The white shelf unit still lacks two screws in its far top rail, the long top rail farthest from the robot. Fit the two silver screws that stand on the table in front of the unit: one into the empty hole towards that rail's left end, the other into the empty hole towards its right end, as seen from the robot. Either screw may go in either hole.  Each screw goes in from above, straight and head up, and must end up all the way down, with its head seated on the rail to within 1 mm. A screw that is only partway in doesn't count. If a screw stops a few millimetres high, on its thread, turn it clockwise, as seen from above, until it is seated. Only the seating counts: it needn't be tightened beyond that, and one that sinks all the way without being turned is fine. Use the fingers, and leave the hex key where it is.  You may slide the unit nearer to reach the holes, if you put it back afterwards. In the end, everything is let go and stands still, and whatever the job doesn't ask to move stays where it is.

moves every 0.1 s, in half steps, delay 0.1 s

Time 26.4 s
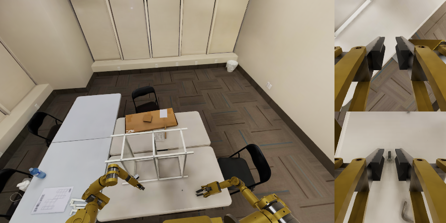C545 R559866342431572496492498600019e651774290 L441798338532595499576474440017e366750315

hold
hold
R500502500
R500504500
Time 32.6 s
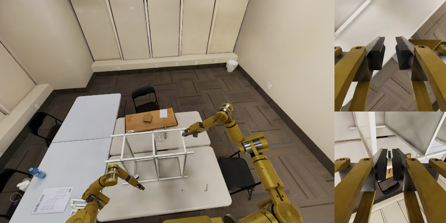C545 R524720408457584532410461481008e607687358 L441798338532595499576474440017e366750315

R480514616537478466493
R484526597532478464493
R491536578527480464493
R500540539515488480493
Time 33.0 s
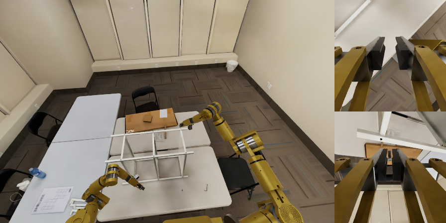C545 R521724432472583548409493459008e596680355 L441798338532595499576474440017e366750315

R505538506
R511526504e519508507
R505512502e507494501
R505498502
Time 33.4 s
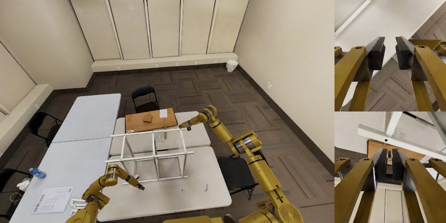C545 R521731435475583550411500455008e596682355 L441798338532595499576474440017e366750315

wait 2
R501508502
R503518501
R504520500
R504520500
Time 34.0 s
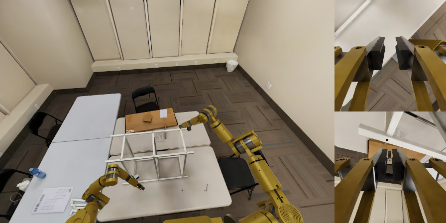C545 R522732435475582551410500456008e597683355 L441798338532595499576474440017e366750315

R503516501e509496500
R503514501e509492500
R506504504
hold
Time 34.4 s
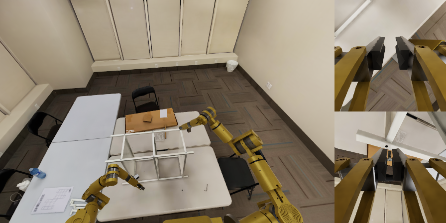C545 R522735435475583550411500455008e598684355 L441798338532595499576474440017e366750315

hold
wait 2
R502502499
R502504499
R504506500
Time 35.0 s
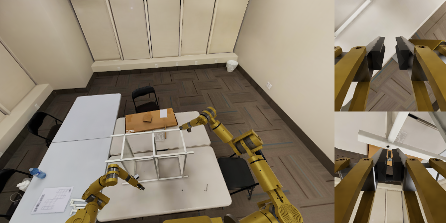C545 R522735435475583550410500456008e599684356 L441798338532595499576474440017e366750315

hold
R502504499e504488498
R502504499e505488498
R506500504
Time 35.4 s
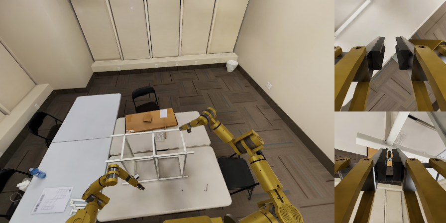C545 R522737435474583550411499455008e600683356 L441798338532595499576474440017e366750315

R503500501
R502504499
R502504499
R502506499
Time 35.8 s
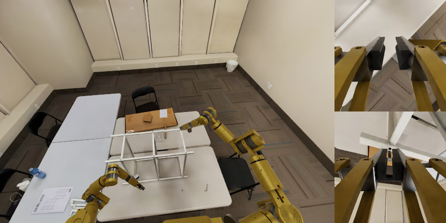C545 R523737435475583550410500456008e601683356 L441798338532595499576474440017e366750315

R502504499
R502504499e504488498
R502506499e504486498
R503502503
